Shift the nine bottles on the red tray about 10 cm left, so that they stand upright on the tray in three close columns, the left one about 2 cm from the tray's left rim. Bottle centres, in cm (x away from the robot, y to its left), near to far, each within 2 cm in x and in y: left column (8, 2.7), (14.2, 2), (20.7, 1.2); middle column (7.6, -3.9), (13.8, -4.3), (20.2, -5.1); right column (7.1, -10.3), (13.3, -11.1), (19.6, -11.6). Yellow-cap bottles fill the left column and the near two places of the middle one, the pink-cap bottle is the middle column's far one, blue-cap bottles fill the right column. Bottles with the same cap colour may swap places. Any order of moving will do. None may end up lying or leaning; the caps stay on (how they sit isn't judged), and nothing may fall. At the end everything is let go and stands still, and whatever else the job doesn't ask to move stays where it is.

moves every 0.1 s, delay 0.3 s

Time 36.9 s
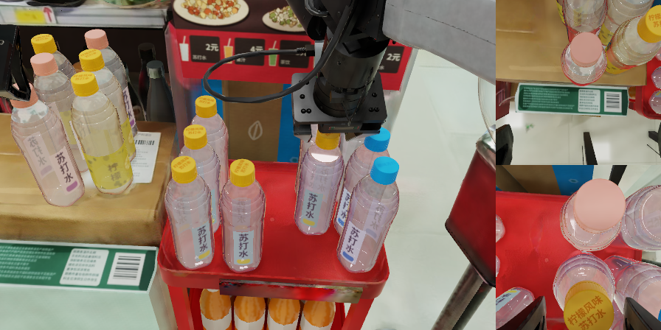C544 R523593351502593537600496505052 L428570337499586550600499502098

R499499501502498503500
R499496501502498503500
R500496500502498503500
R500496500502498503500
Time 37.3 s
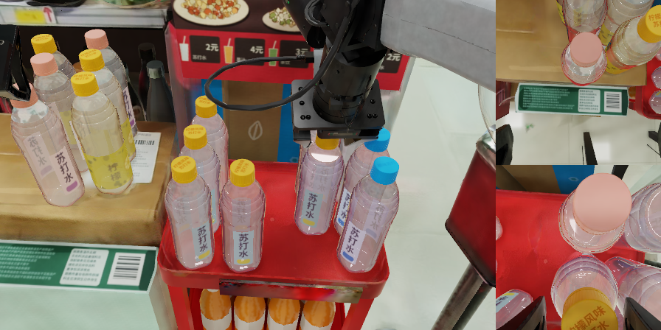C544 R523595351502593538600496505052 L428570337499586550600499502098

R500496500502498503500
R500496499501499503500
R500497499
hold
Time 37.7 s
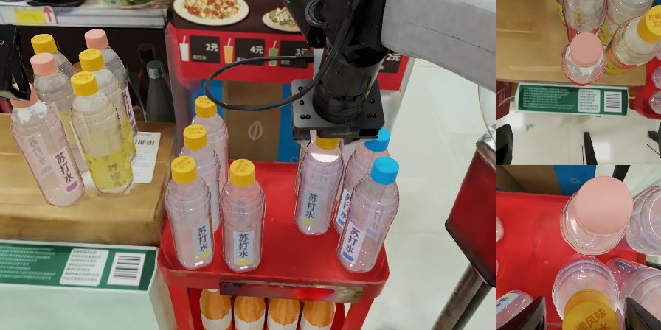C544 R523594351501592538600497506052 L428570337499586550600499502098

hold
hold
hold
hold
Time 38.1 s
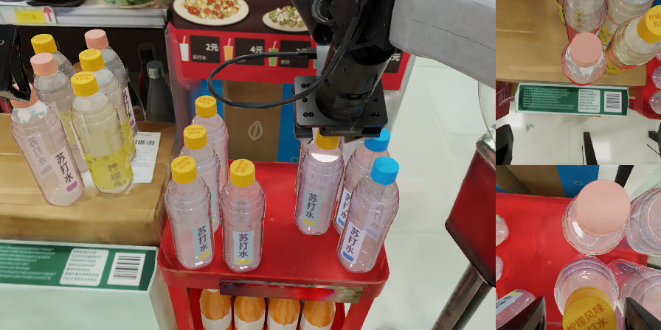C544 R523593351499592539600499506052 L428570337499586550600499502098

hold
R501500500500500500465
R500501500500500500465
R500500500500500500481
R499500500500500500488
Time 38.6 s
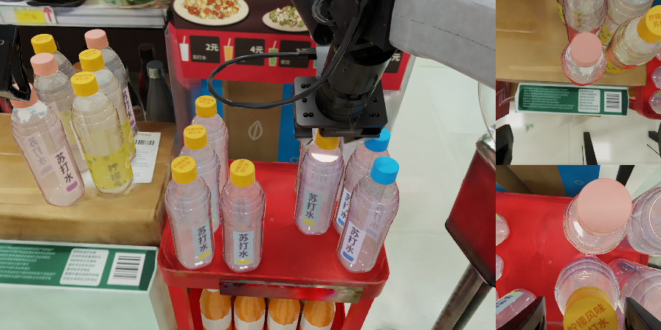C544 R523594351499592539600499506036 L428570337499586550600499502098

R499500500500500500488
R499500500500500500488
R499489504504500501490
R498478509508500502490
R490472509508500502490
R482466509509501502490
R469466510509501502490
R457473510508501503490
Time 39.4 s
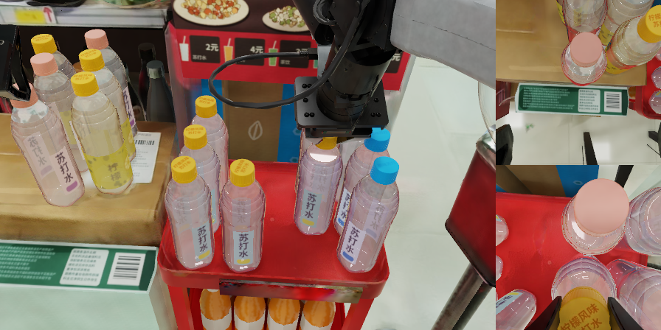C544 R524593351499592539600499506030 L428570337499586550600499502098

R463484510506502502490
R464490509504504501490
R465489508505505501490
R461486510506505501490
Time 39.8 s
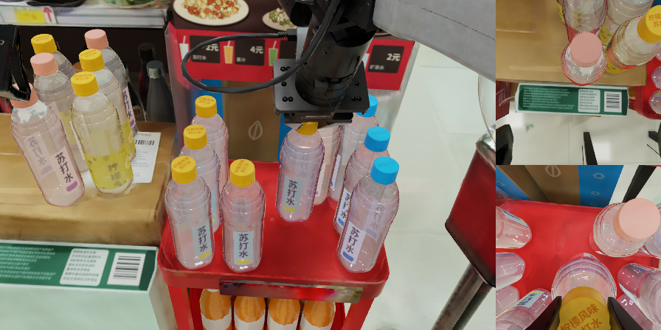C544 R513588351495591542600501510030 L428570337499586550600499502098

R459485509507505502490
R463487510507505502490
R476488510507506501490
R488495510506505501490
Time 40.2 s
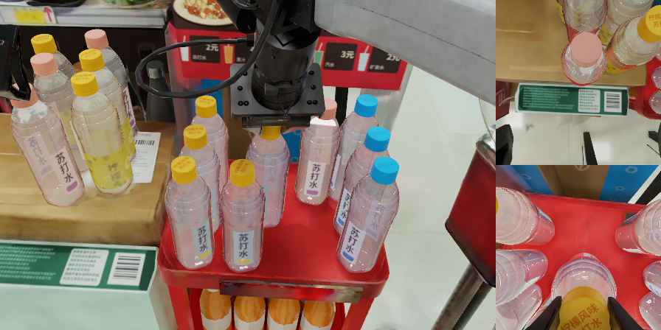C544 R501588350496592540600501510030 L428570337499586550600499502098

R496499511506505500490
R498501511507504500490
R499504509505503500490
R500503508504503499490
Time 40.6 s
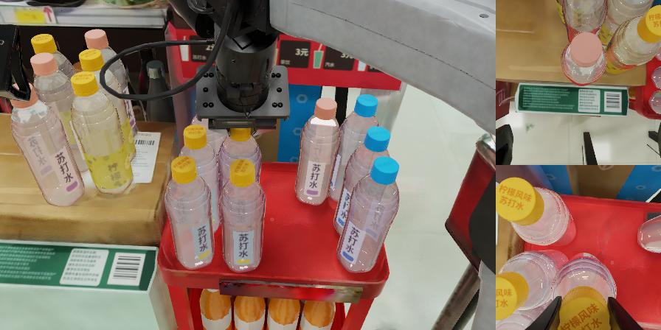C544 R495589350496591540600501508030 L428570337499586550600499502098

R500498507503502500490
R500497507503502500490
R500500505502502499490
R500502503500501499490
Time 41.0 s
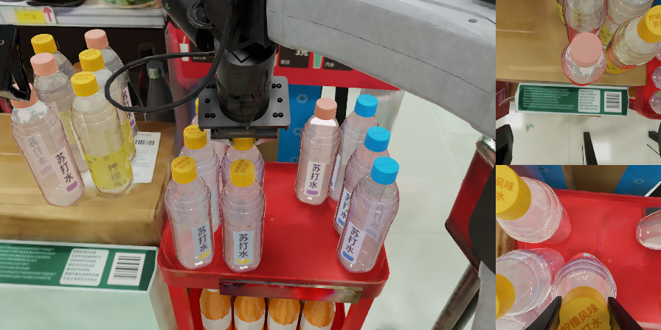C544 R496593350498592539600499508030 L428570337499586550600499502098

R500502503
R500501504
R499500504
R499500505
R499500505
R499500505
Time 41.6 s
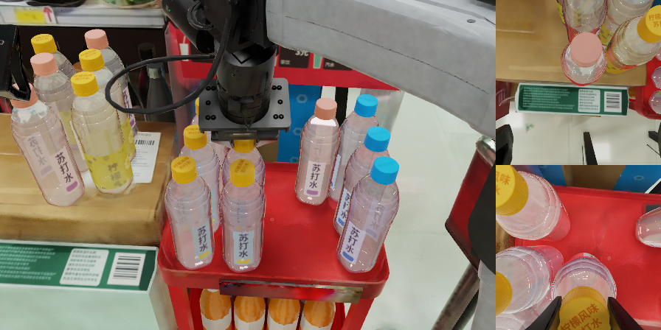C544 R496594349498593538600499508030 L428570337499586550600499502098

R499499505
R499499505
R499499505
R499499505
R499499504
R500499503
R500499503
R500499503
R500499503
R500499502
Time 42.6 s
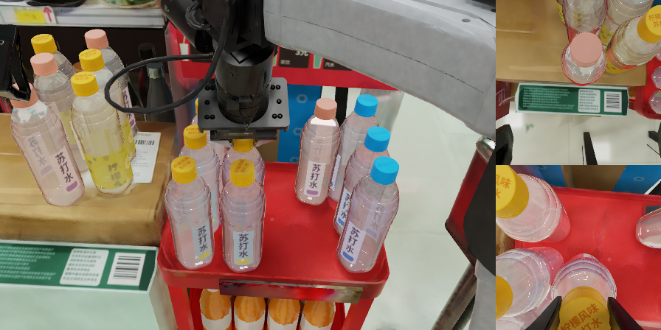C544 R496594350498593538600499507030 L428570337499586550600499502098

hold
hold
hold
hold
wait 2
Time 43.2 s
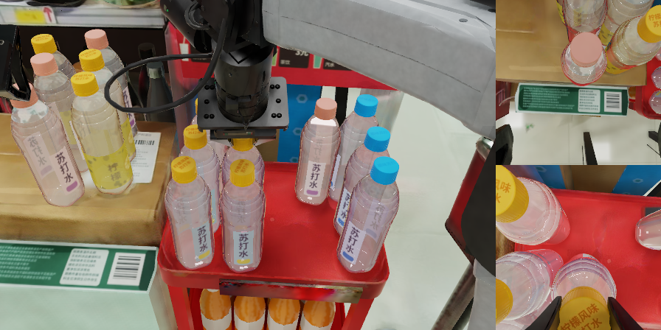C544 R496594350499592539600498507030 L428570337499586550600499502098

R500499499500500500524
R500499499500500500524
R500500498500500500517
R501503494
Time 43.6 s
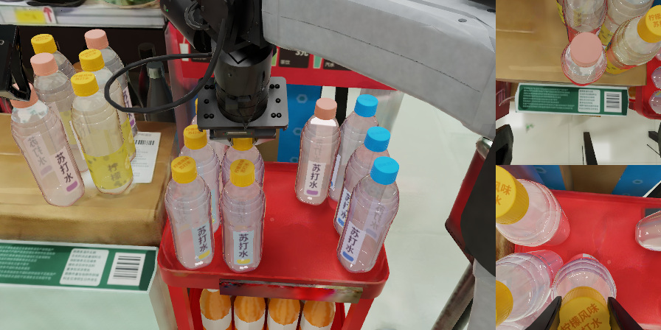C544 R496593351499592539600498507035 L428570337499586550600499502098

R502503493497500499500
R502504493496500499500
R502489492500499499500
R501473492504499499500
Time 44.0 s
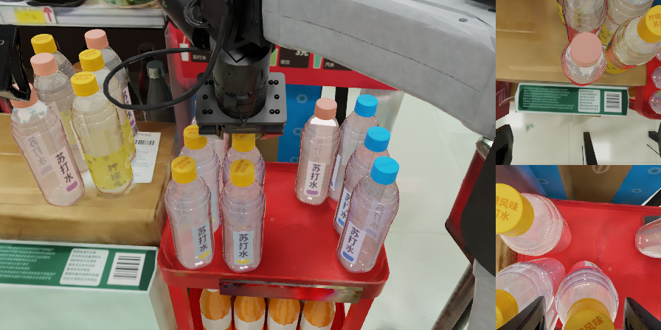C544 R495593352499591542600499506052 L428570337499586550600499502098

R504458496508499500500
R508448498511500500500
R522458504511500500500
R534471509510499499500
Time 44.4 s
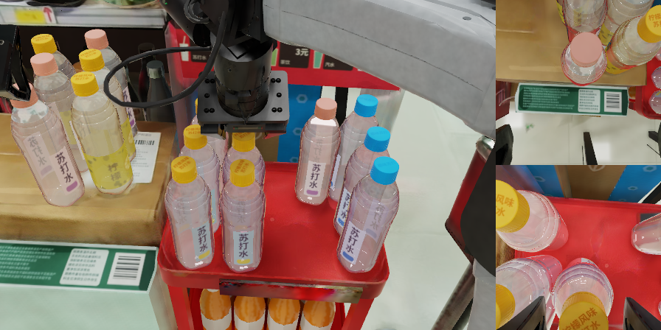C544 R496589352499590543600498505052 L428570337499586550600499502098

R538485512508499498500
R541498519508499498500
R537505522509497498500
R531508521509496499500
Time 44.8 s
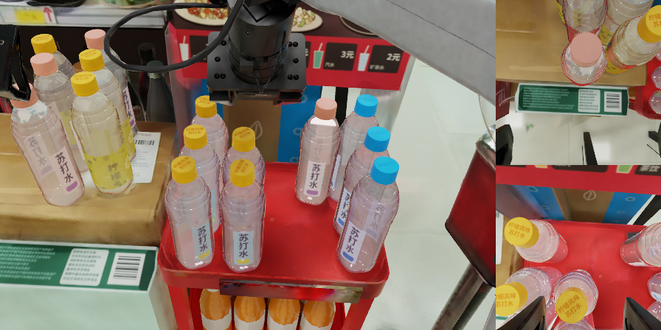C544 R503578353499585552600500504052 L428570337499586550600499502098

R529505524511495500500
R527503525513495502500
R519500521512495502500
R513497518513494502500
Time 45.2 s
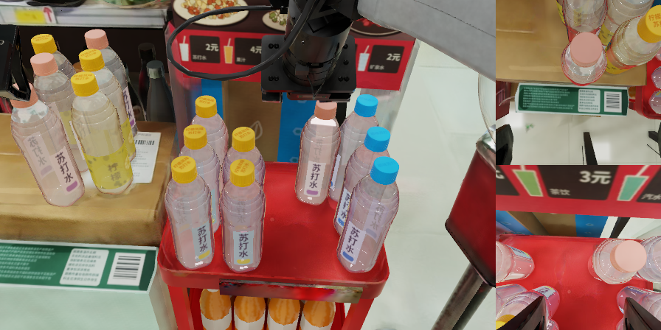C544 R517582359503583556600496501052 L428570337499586550600499502098

R508495518514494502500
R504503514512494502500
R501508513509496502500
R496510511506496502500
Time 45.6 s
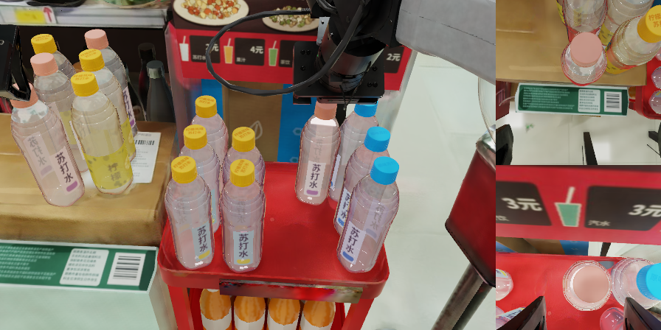C544 R524585363502577563600496502052 L428570337499586550600499502098

R494509510505496502500
R495507508504497502500
R496508507503497501500
R497509506502497501500
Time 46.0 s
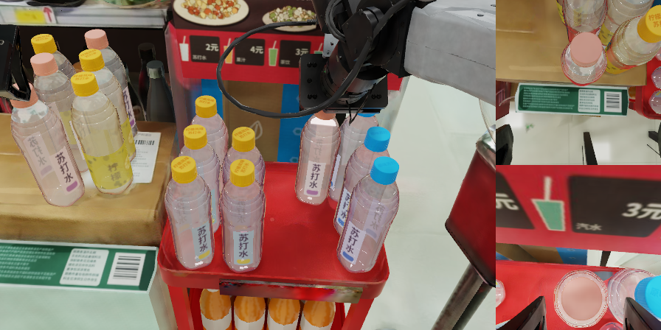C544 R526589365501574567600496503052 L428570337499586550600499502098

R497510506502497501500
R498512505
R498512505
R497510505
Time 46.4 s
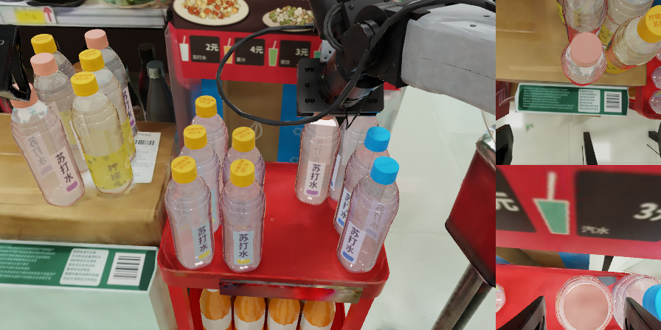C544 R525591366500573568600497504052 L428570337499586550600499502098

R497507505
R497506504
R498507503
R498507502
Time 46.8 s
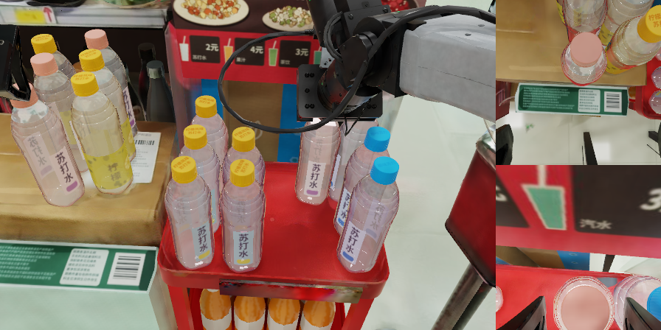C544 R525592367500572569600497504052 L428570337499586550600499502098

R498506502
R498504502
R499501501
hold
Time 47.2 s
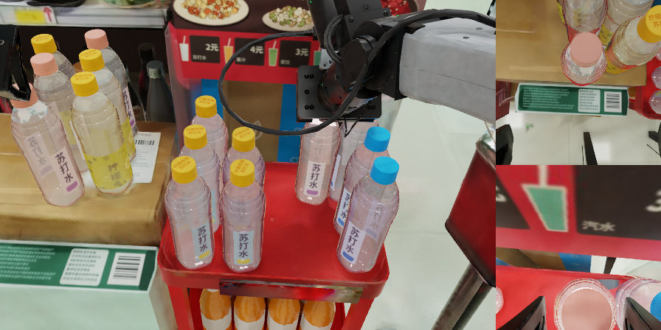C544 R525593367498572569600497505052 L428570337499586550600499502098

hold
hold
R500500499500501500465
R500500499500501500465
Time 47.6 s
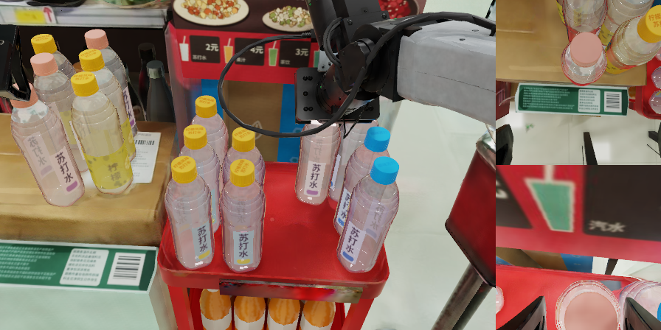C544 R525594367498572569600497506052 L428570337499586550600499502098

R500500499500501500481
R500500499500501500488
R500500499500500500488
R500500499500500500488
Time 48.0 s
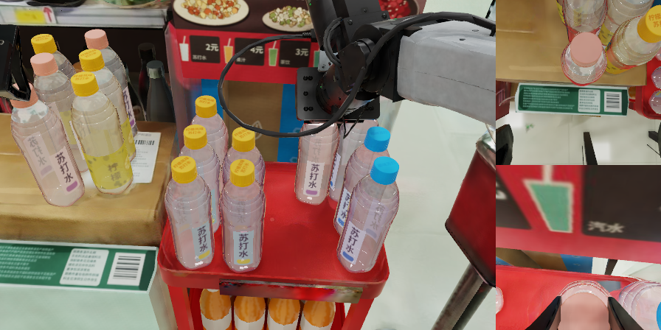C544 R525594367498572569600497506030 L428570337499586550600499502098

R499483505505501501490
R498466511510502503490
R491459511511502503490
R484453512512502503490
R471454513512502504490
R458458513512502505490
R464464512511503505490
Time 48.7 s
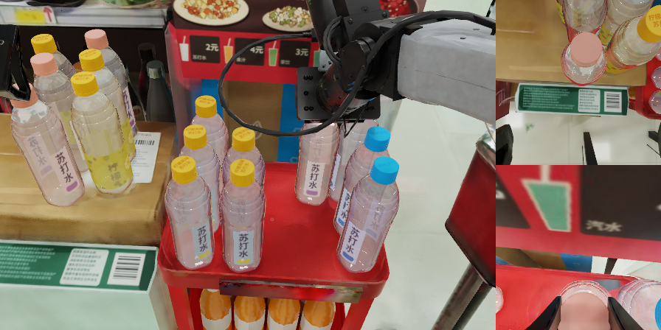C544 R525593367499573569600497505030 L428570337499586550600499502098

R464468511510504505490
R465468511510505504490
R464466512511506504490
R461467512511505505490
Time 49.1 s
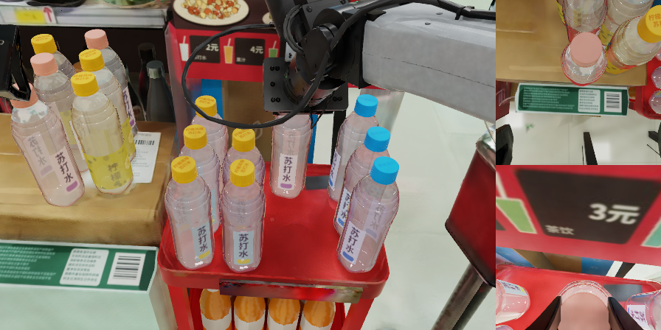C544 R512591367496572569600498508030 L428570337499586550600499502098

R464468511511505505490
R478469512511505505490
R490476512511506504490
R498483512510505504490
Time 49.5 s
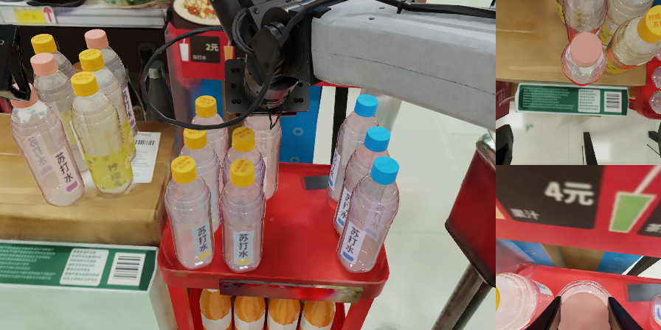C544 R500591367496572569600498508030 L428570337499586550600499502098

R500482513511505504490
R500487510508504503490
R500488508506503502490
R501487508505503502490
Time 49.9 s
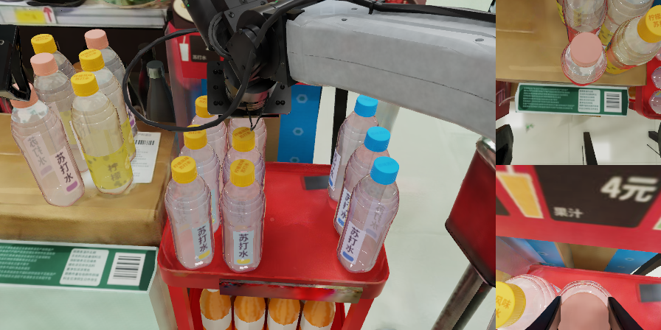C544 R497592367497572569600498507030 L428570337499586550600499502098

R501489506505502502490
R501491505504502501490
R501494503502501500490
R502497502
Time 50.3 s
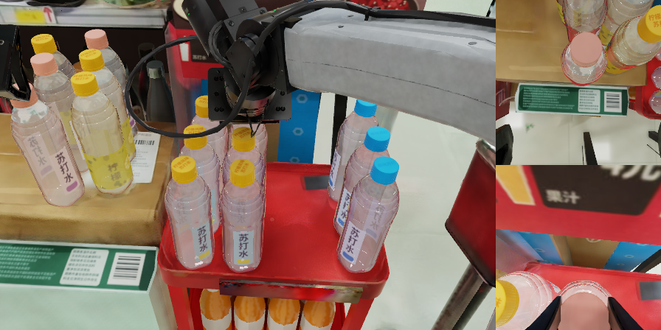C544 R498594367498572569600497506030 L428570337499586550600499502098

R502499501500501499490
R502500500
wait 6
R501500500500501499524
R501499500500501500524
R501499500500501500517
hold
hold
hold
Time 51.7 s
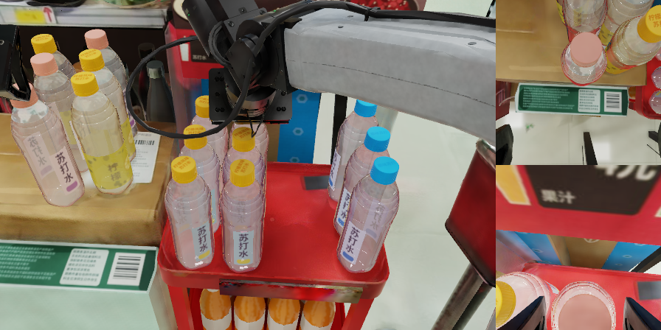C544 R498594367499572569600496506052 L428570337499586550600499502098

R499484500498500500500
R499470499495499500500
R501457496493499501500
R506456489491499501500
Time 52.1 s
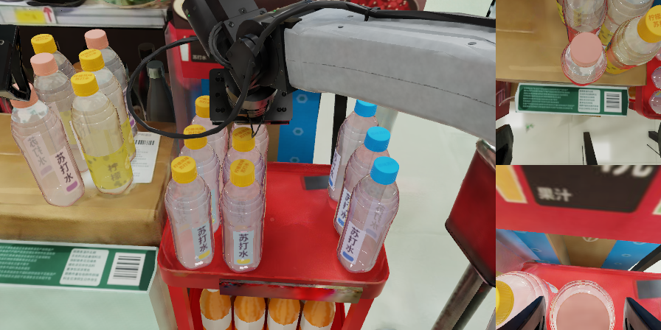C544 R498594366499573568600496505052 L428570337499586550600499502098

R520476477489499499500
R531494468487499498500
R534506464487499498500
R536502462489499500500
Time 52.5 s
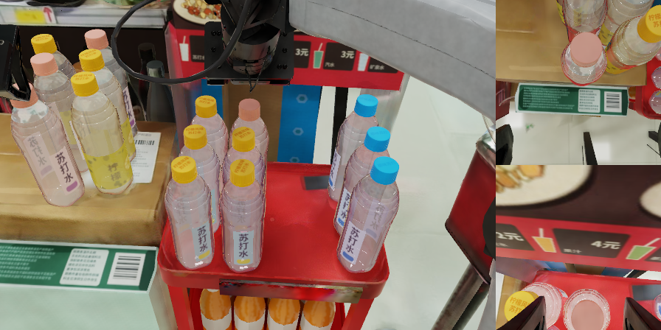C544 R498576367497573568600499505052 L428570337499586550600499502098

R535499462491498501500
R531501466493497501500
R531504466493497501500
R530506467492496501500
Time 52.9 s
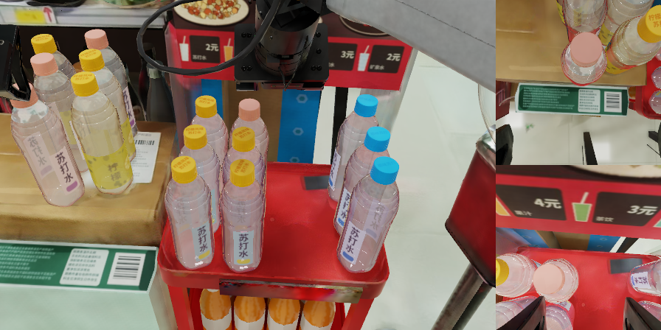C544 R509578358501581559600497503052 L428570337499586550600499502098

R528505469493496501500
R528504468493496501500
R529505466493496502500
R527506468493496502500
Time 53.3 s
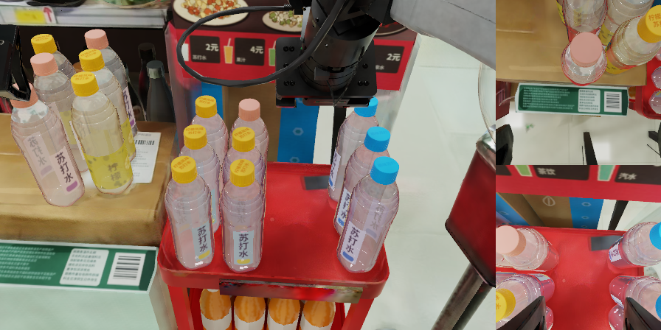C544 R520579349502584554600497502052 L428570337499586550600499502098

R528506467492496501500
R527506466491495501500
R519507473492495501500
R515506476491495501500
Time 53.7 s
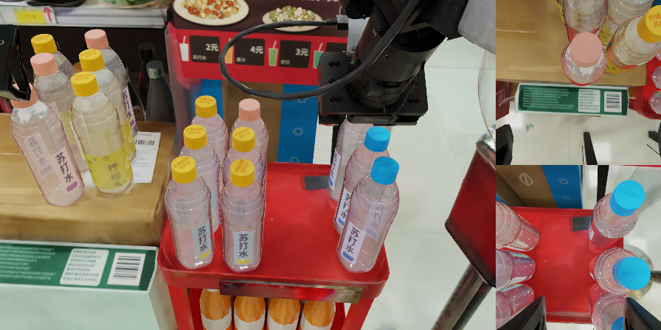C544 R531579341502587549600497502052 L428570337499586550600499502098

R510506479491494502500
R507515485492495502500
R502519489495495502500
R498522493497495502500
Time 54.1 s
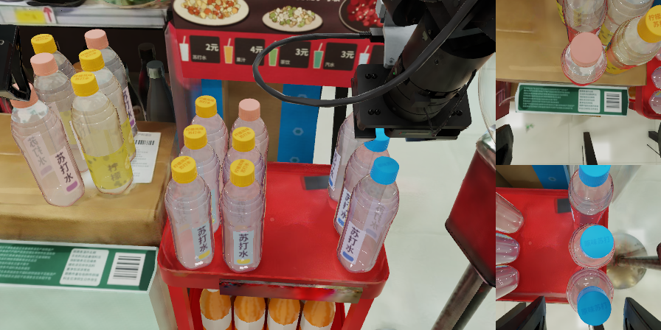C544 R537580336502590544600497502052 L428570337499586550600499502098

R496517498500496502500
R496512502502497503500
R496505503503497503500
R496504502503497503500
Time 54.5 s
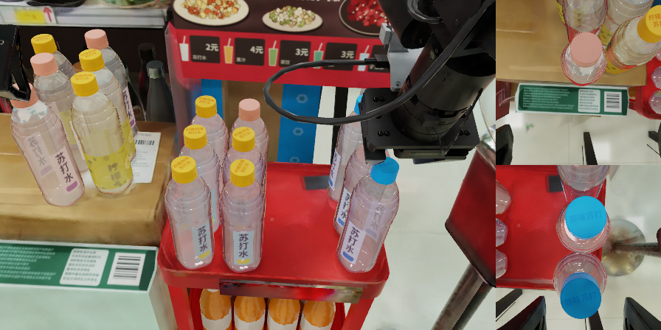C544 R539587333502593537600496504052 L428570337499586550600499502098

R496504502502497503500
R497507501502498503500
R497508501501498503500
R497508501501498503500
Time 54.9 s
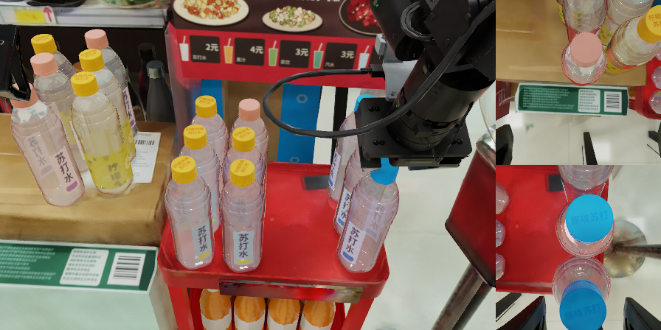C544 R539589334502592538600497504052 L428570337499586550600499502098

R497504501502498503500
R497502500502497503500
R497500499502497503500
R497499499501497502500
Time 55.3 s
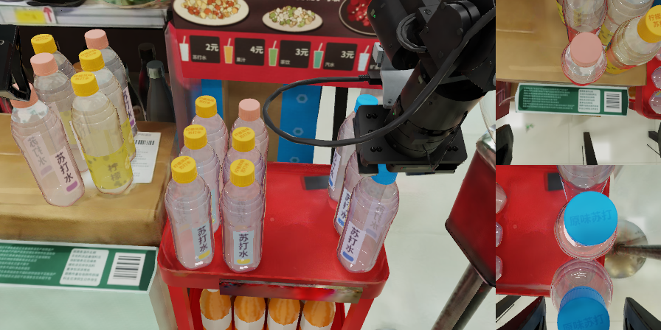C544 R539592335502593538600497504052 L428570337499586550600499502098

R497499498501498502500
R497499498501498502500
R498499498501498502500
R498500499
